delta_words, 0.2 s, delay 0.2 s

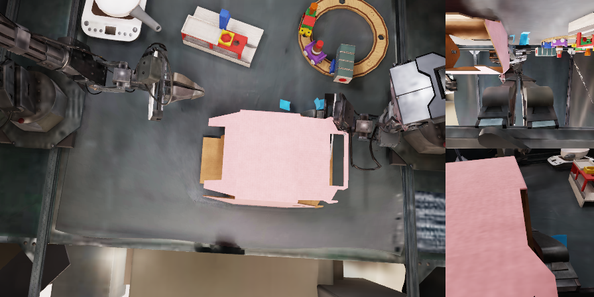R 164 882 240, -97 20 13, 15 7 99, 2. L -44 813 293, 96 27 -6, 6 0 100, 0. Camera 928, 1 98 20, 100 -1 0

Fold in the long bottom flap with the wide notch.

R left 2 near 2 tipleft 1 close 2 L right 0
